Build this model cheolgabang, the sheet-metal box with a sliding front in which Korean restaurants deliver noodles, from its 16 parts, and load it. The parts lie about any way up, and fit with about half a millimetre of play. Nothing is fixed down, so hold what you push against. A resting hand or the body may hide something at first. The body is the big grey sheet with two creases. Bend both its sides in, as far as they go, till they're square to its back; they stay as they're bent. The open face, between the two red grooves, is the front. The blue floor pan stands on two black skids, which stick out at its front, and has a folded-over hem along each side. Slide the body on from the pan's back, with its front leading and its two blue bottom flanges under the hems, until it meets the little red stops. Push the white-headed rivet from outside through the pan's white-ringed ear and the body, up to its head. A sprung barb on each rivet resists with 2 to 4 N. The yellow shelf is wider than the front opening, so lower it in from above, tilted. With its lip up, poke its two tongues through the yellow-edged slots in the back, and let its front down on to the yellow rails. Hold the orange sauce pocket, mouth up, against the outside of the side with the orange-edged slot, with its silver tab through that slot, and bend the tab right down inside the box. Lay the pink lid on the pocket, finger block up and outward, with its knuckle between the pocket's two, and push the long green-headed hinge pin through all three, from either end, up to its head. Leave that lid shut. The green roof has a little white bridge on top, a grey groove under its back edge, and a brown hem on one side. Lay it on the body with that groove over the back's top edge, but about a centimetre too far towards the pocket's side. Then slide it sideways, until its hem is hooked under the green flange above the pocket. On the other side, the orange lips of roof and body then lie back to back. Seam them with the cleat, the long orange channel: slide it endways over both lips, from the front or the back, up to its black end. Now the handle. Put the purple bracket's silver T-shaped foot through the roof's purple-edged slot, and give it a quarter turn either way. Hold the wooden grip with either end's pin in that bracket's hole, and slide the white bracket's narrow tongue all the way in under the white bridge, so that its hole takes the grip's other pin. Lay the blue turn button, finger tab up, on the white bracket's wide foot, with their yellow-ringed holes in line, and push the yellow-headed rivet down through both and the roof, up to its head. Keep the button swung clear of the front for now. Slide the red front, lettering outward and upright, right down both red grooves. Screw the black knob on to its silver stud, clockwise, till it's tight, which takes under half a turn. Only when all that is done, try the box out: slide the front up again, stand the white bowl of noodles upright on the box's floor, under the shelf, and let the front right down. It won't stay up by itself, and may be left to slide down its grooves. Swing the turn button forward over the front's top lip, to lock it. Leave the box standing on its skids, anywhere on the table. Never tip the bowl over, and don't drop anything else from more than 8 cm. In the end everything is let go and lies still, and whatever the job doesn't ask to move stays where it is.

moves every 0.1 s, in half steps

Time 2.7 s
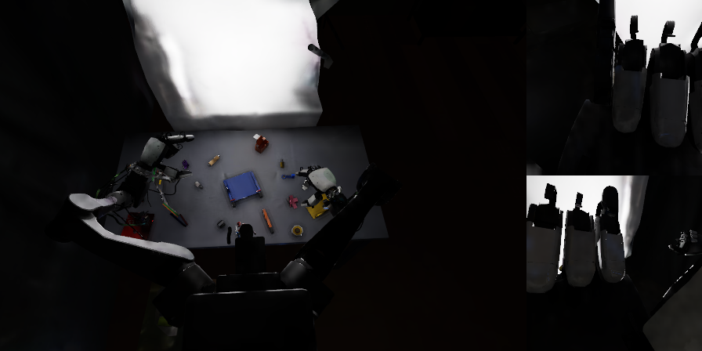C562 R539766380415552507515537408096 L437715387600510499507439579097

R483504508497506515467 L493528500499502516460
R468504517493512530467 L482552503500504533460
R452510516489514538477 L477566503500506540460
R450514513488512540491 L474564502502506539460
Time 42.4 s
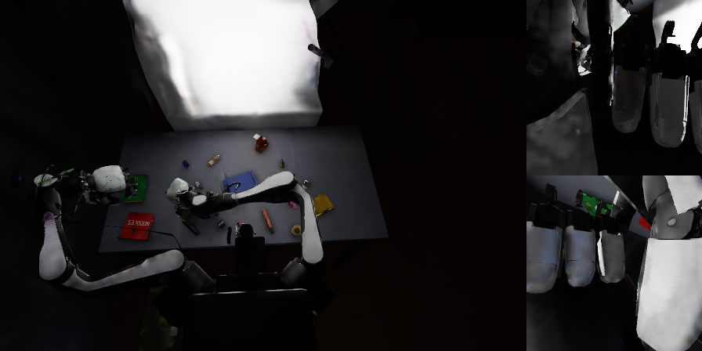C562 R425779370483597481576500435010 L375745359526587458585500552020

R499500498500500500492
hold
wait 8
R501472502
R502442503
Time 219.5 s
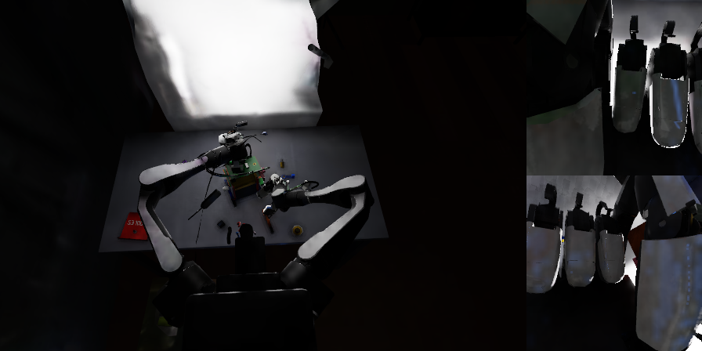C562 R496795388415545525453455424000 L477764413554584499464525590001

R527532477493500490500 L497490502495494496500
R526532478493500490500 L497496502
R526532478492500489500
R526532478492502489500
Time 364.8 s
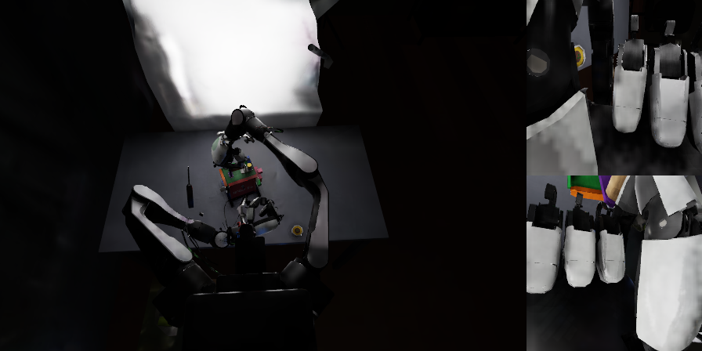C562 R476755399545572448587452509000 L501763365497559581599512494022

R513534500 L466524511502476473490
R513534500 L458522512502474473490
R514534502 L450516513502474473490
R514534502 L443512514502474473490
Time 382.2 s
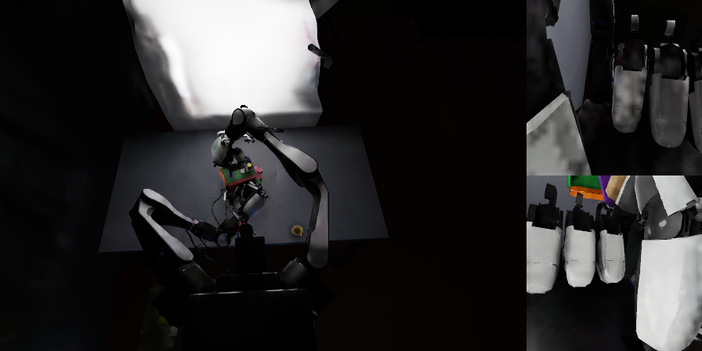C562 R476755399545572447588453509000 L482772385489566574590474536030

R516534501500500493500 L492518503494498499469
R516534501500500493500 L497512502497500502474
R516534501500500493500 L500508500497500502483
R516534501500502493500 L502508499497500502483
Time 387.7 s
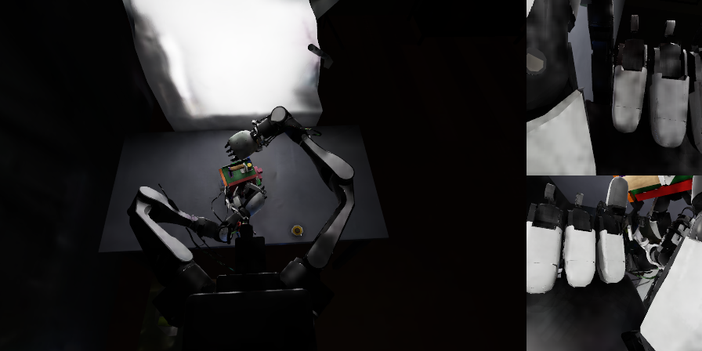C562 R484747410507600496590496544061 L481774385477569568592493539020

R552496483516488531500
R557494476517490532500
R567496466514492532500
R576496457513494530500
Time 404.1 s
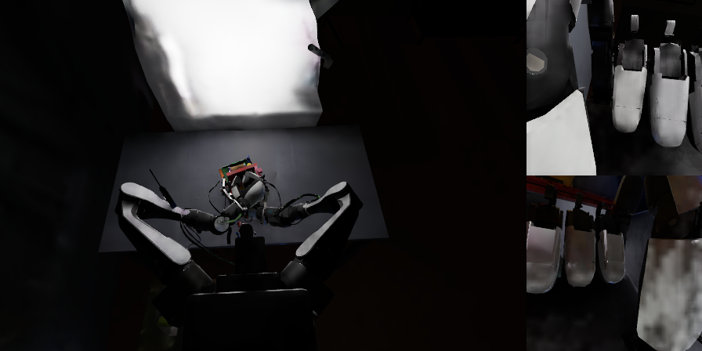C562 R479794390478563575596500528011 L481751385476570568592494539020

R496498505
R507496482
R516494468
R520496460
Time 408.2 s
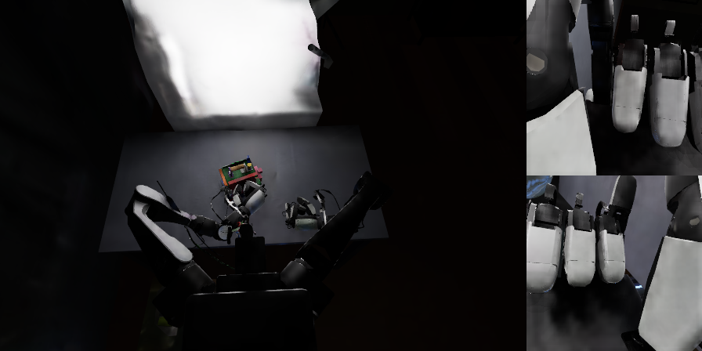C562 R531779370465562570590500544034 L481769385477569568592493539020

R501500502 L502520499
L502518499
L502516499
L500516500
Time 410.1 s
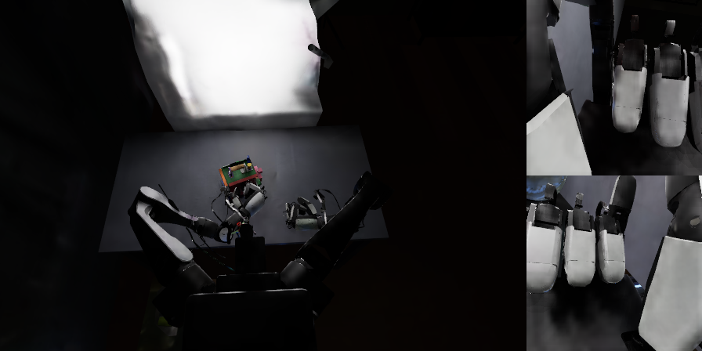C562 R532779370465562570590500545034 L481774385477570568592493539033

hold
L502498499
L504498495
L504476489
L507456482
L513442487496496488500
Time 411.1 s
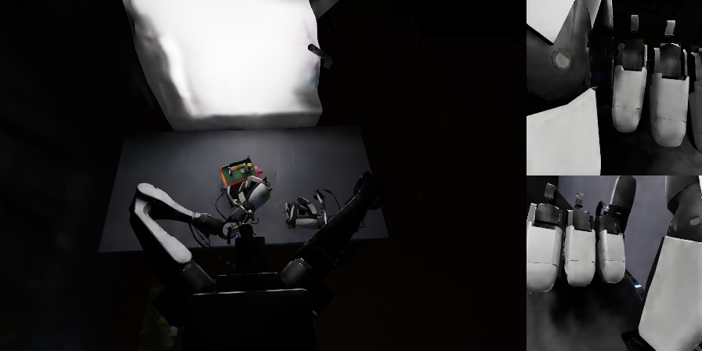C562 R532779370465562570590500545034 L486763385486579560585479547002

L526492521487486467500
L529486521487486467500
L530482523487486467500
L528480527485486467500
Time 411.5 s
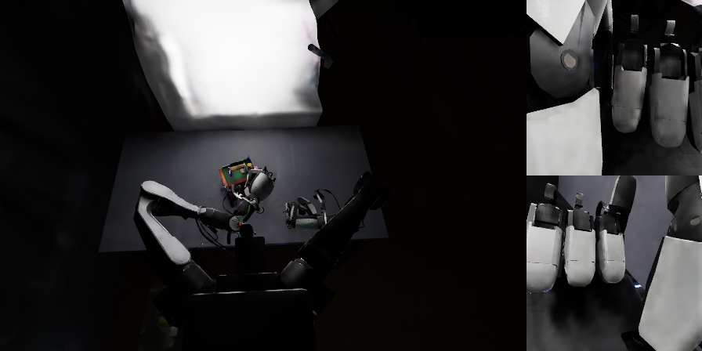C562 R532779370465562570590500545034 L491761389500586551574465558000

L526476528483486468500
L517470535483486471500
L512466539481484472500
L496464544476482475500
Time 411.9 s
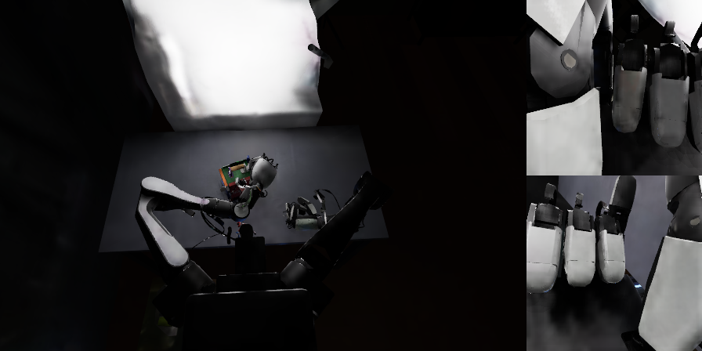C562 R532779370465562570590500545034 L495756394513590542561460568000

L484464548471482479500
L464468548469480486500
L451474545467480490500
L445486540466480488500
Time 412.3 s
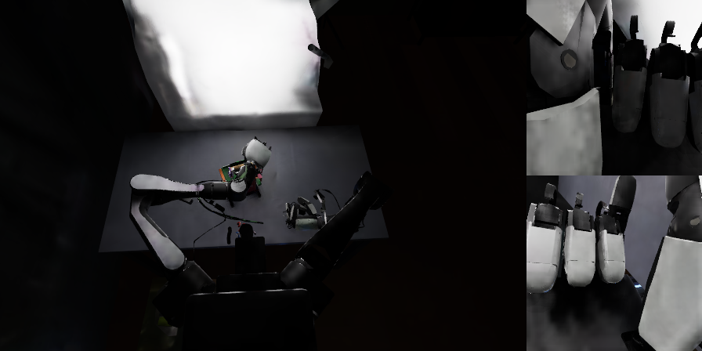C562 R532779370465562570590500545034 L490749404520596522547471583000

L447492536465482487500
L449498532465480487500
L453500528465480487500
L463504524466480485500
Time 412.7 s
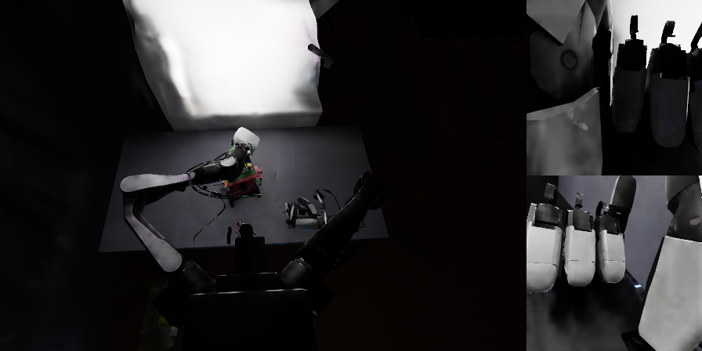C562 R532779370465562570590500545034 L481749409525597502535489593000

L470506520468478484500
L478508517468478484500
L482508516469478483500
L490510513471476485500
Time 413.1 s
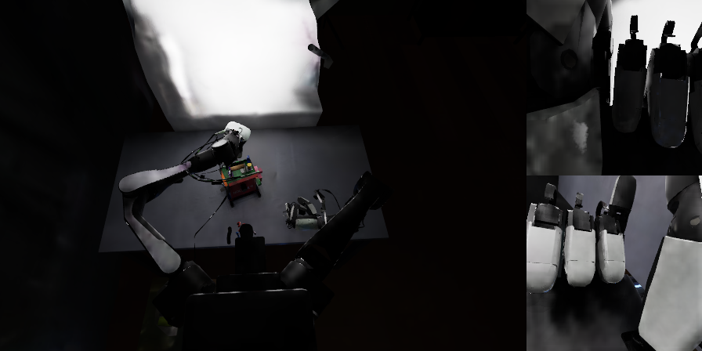C562 R532779370465562570590500545034 L476750413536592487520506598000

L494512509469476486500
L502512506469476486500
L505510504470476487500
L508510501470476487500
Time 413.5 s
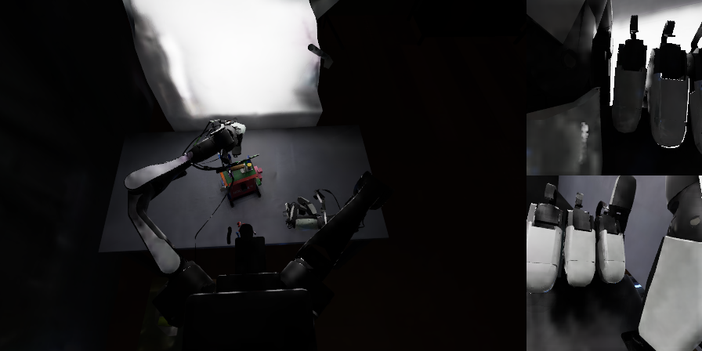C562 R532779370465562570590500545034 L475753414547585476505525597000

L514508499470476487500
L519508495472476489500
L522508493470476490500
L524516492471478492500
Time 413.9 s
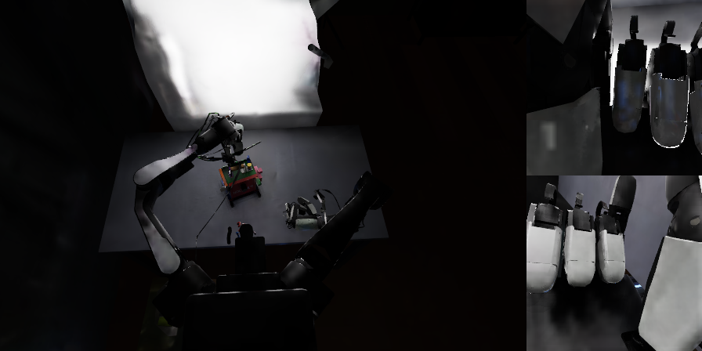C562 R532779370465562570590500545034 L477755414558576469491543590000

L522520493477482493500
L518518494485488494500
L509518496493494498500
L503516498
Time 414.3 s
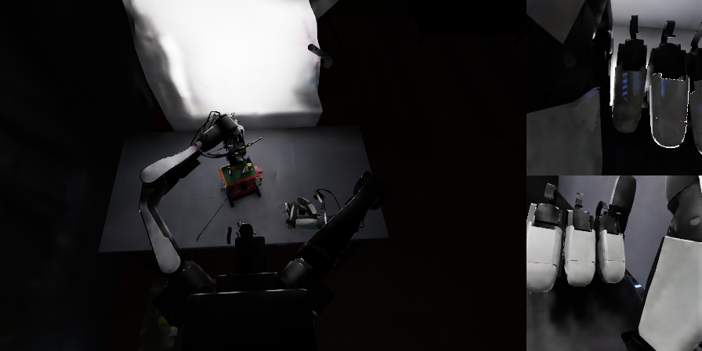C562 R532779370465562570590500545034 L479757413563571467486551585000

L502516499
L500516500
L501516502
L502516499
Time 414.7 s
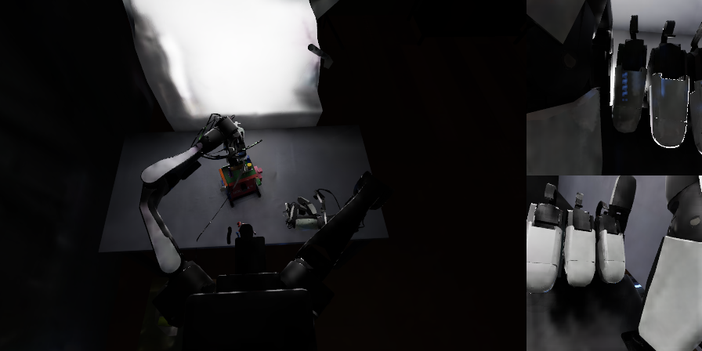C562 R532779370465562570590500545034 L479761413562571467486552584000

L500512500
L500504500
hold
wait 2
L515504506498506501500
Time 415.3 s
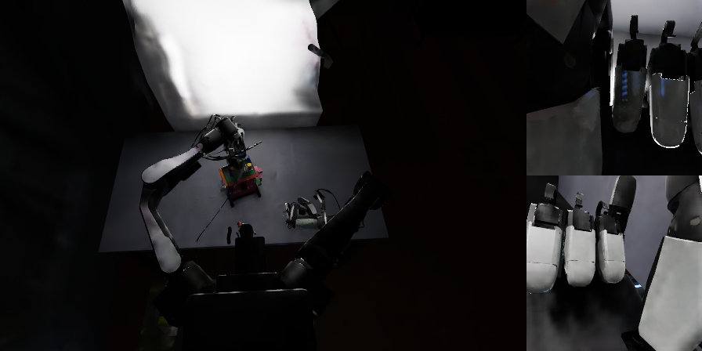C562 R532779370465562570590500545034 L479762413562571467486552584000

L530506510498512501500
L539510515500524500500
L542512518499536498500
L538512516500540497500
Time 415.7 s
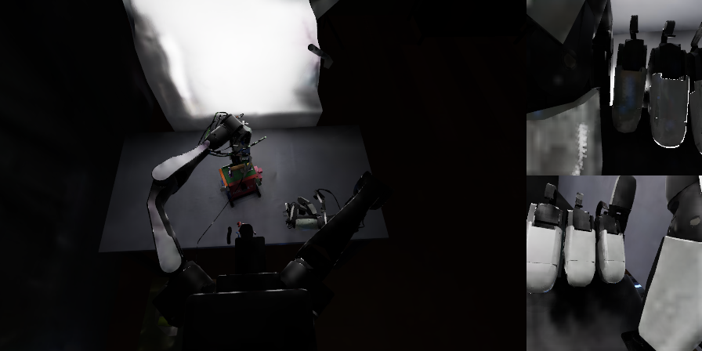C562 R532779370465562570590500545034 L484764416553572455502552586000

L540510512499538496500
L540508502498538497500
L540506497498538497500
L540504490498538497500
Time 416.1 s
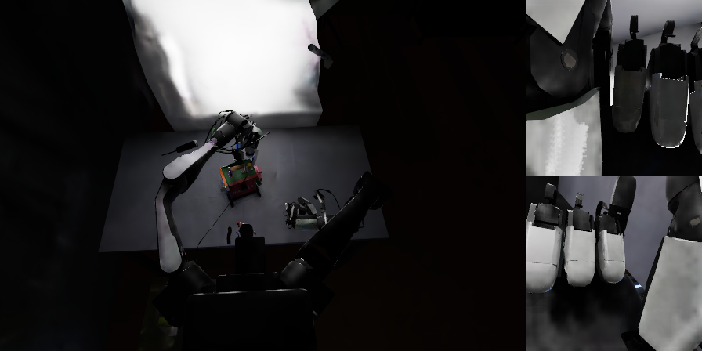C562 R532779370465562570590500545034 L489765417539572442526552581000

L537502486498538497500
L535502483499538498500
L534500482499538498500
L530500477499540498500
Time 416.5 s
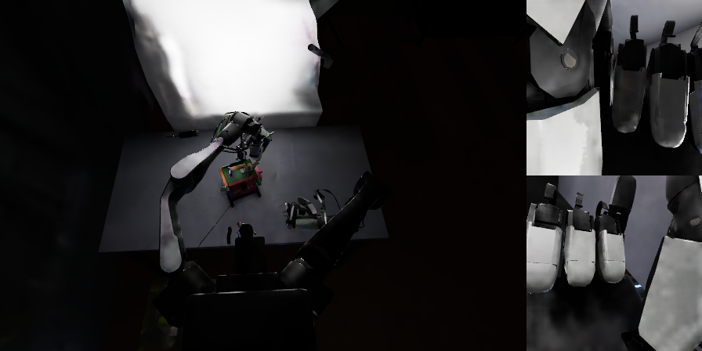C562 R532779370465562570590500545034 L494765415521572434548552571000

L529500475498540497500
L525500473496538498500
L519500473496538498500
L519500468497540500500
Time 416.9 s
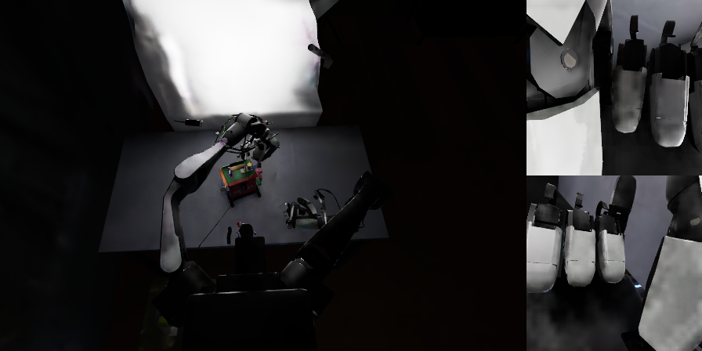C562 R532779370465562570590500545034 L497765411502572430566552555000

L517500467497540500500
L511500469497540500500
L509500466497540500500
L503500468497540500500
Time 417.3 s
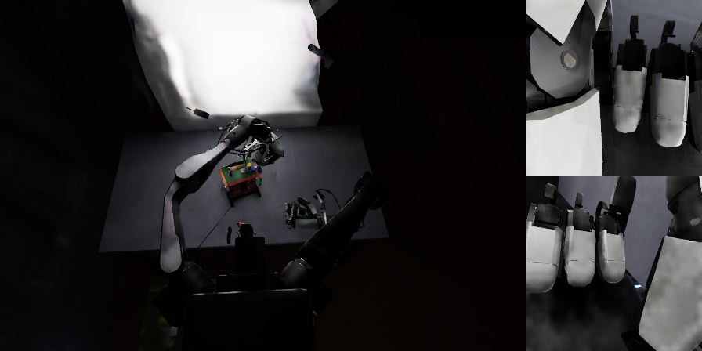C562 R532779370465562570590500545034 L499765406482572433578552534000

L500500467497540500500
L494500469497538500500
L491500472498538501500
L493500480498524501500
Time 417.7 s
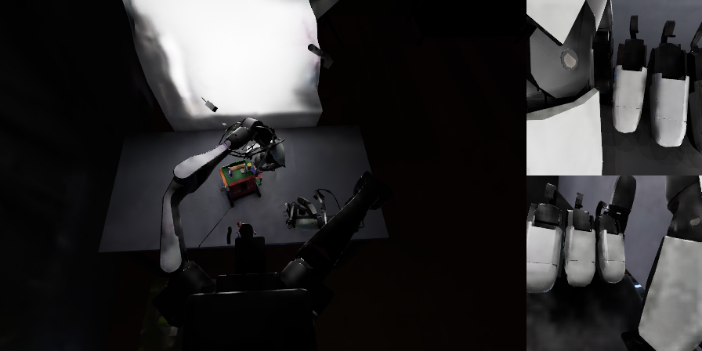C562 R532779370465562570590500545034 L499765400465571439584552512000

L492500483497520500500
L490500487497522500500
L489500483498522501500
L491500484498522501500
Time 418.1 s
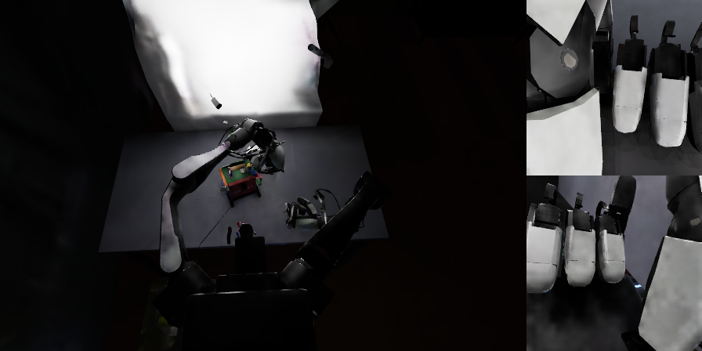C562 R532779370465562570590500545034 L497765398456571445585552499000

L491498484500524500500
L489498486498522501500
L490498487498516501500
L495500494500508500500
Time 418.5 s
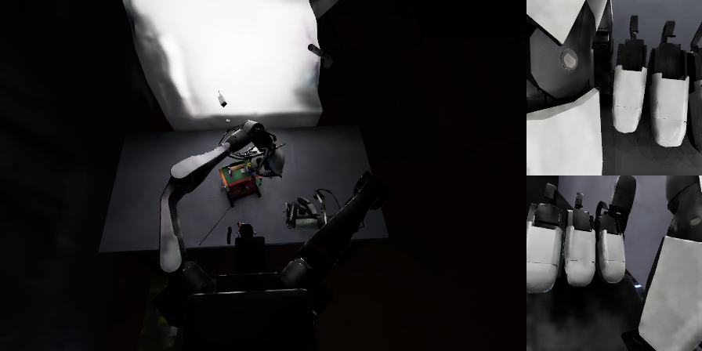C562 R532779370465562570590500545034 L496765396449571451584553488000

hold
hold
hold
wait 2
L505470504
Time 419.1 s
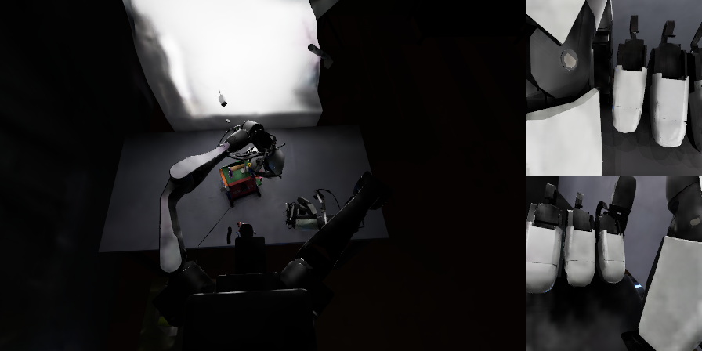C562 R532779370465562570590500545034 L495765396448571452584553487000

L510442507498498501500
L485422504500488500500
L458420497502480499500
L428444495500478500537
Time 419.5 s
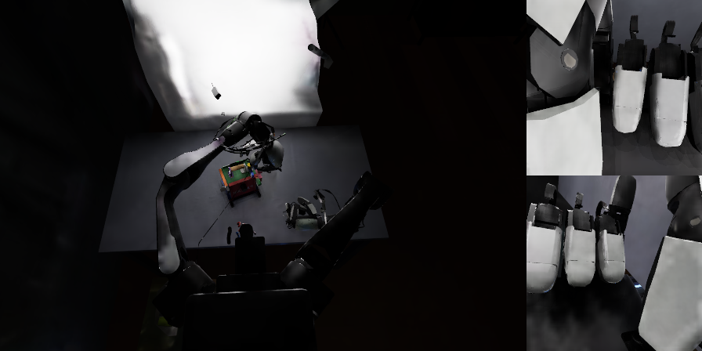C562 R532779370465562570590500545034 L493751395453571447585552494002

L413466498500474500537
L415480497501472502531
L415482497503472500538
L418478497502474499532
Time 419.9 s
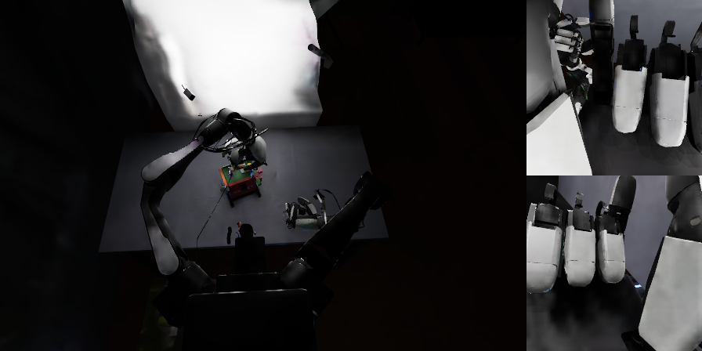C562 R532779370465562570590500545034 L478746393462570440584553509037

L422478497502474499523
L419484496500472500514
L418488495500472500509
L421490495500474500506
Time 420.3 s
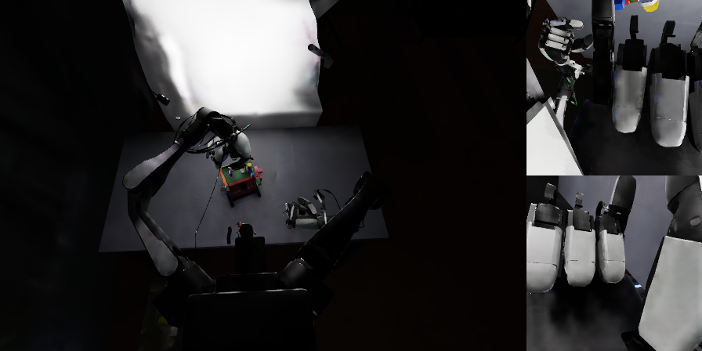C562 R532779370465562570590500545034 L464743392474570434582553524050

L418496495500474500505
L417502493500472500505
L421504492500472500500
L421506492502472499500
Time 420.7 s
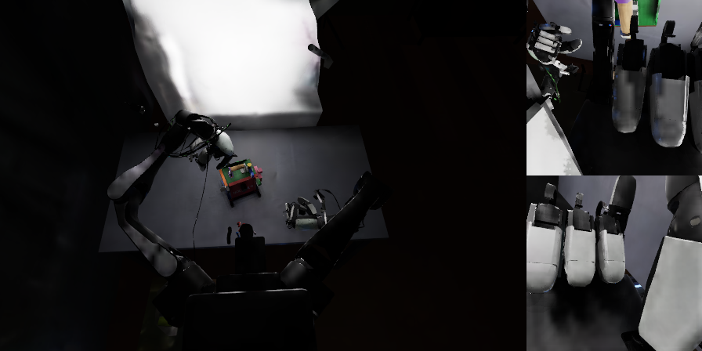C562 R532779370465562570590500545034 L450743391485570430576553537052

L421508492502472499500
L424508493500474500500
L448506494500482500500
L461504495500486500500
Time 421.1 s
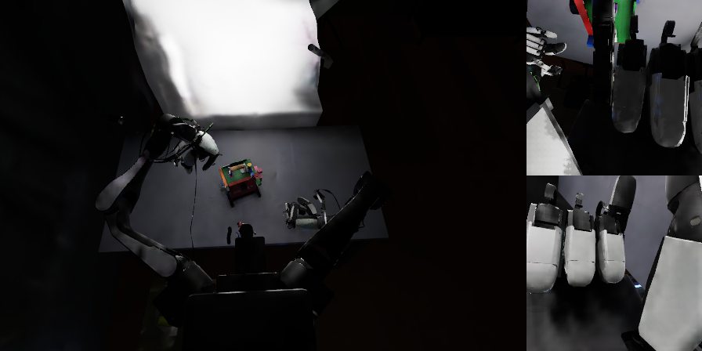C562 R532779370465562570590500545034 L438744390495570429570553548052

L466504495500488500500
L466504495500488500500
L468504497500488500500
L475502497500490500500
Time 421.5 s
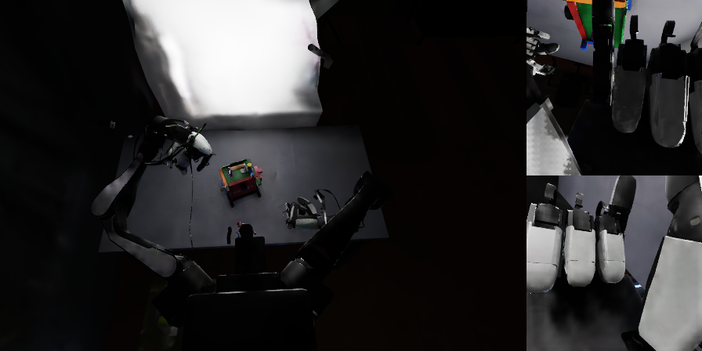C562 R532779370465562570590500545034 L433745389500571429567553552052

L480502497500492500500
L483502498500494500500
L483502498500494500500
L483502498500494500500
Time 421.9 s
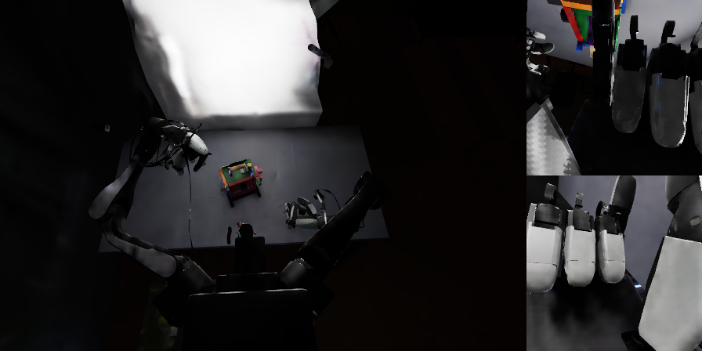C562 R532779370465562570590500545035 L429745389503571429565553555052

L486500498
L492500499
hold
hold
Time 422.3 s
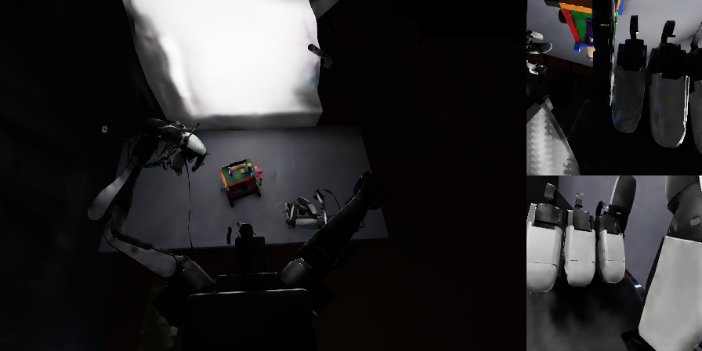C562 R532779370465562570590500545035 L428745388504571429564552556052

hold
hold
hold
hold
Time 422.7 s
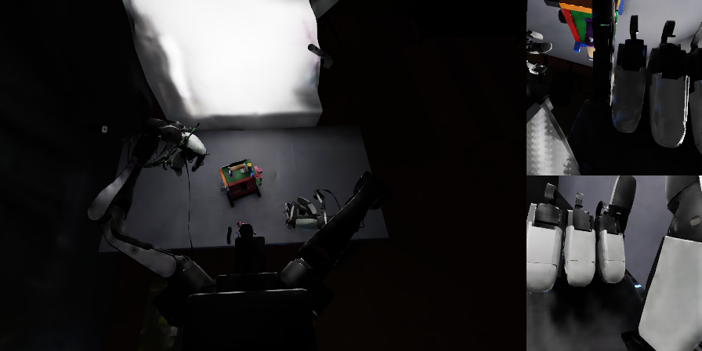C562 R532779370465562570590500545035 L428745388504571429564552556052

hold
hold
hold
hold
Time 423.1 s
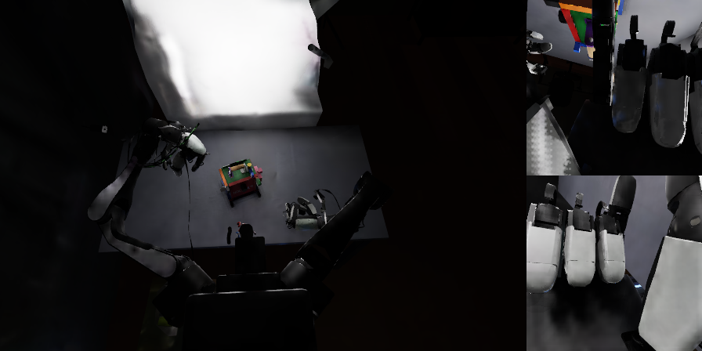C562 R532779370465562570590500545035 L428745388504571429564552556052

hold
hold
hold
hold
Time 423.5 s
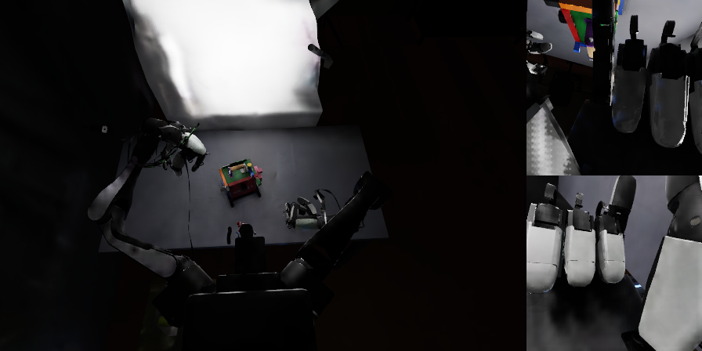C562 R532779370465562570590500545035 L428745388504571429564552556052

done
